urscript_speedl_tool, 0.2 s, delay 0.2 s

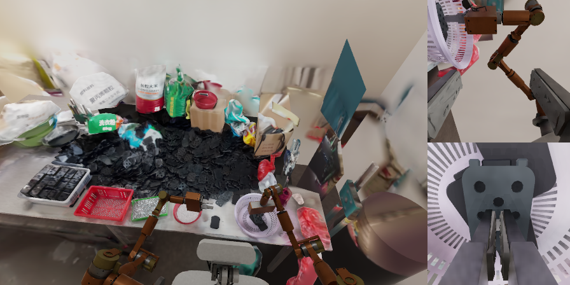R 309 1260 576, -2 100 0, 99 2 14, 2. L 0 1112 566, 99 0 -16, 0 -100 1, 51. Camera 1322, 1 71 70, 100 -1 0

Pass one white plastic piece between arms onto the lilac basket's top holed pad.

speedl(in_tool([0.000, -0.001, 0.016, 0.00, 0.00, 0.00]), a=5) # right
rq_move(255) # right
speedl(in_tool([0.000, 0.000, 0.000, 0.00, 0.00, 0.00]), a=5) # left
rq_move(105) # left
